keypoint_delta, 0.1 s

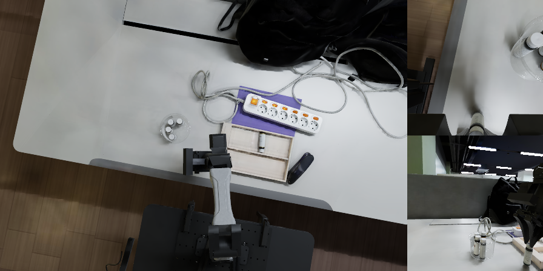R -3 1415 4, -47 88 2, 0 -2 100, 18. Camera 1508, -1 100 7, 100 1 0

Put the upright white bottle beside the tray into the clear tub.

R491466501504504534513500522
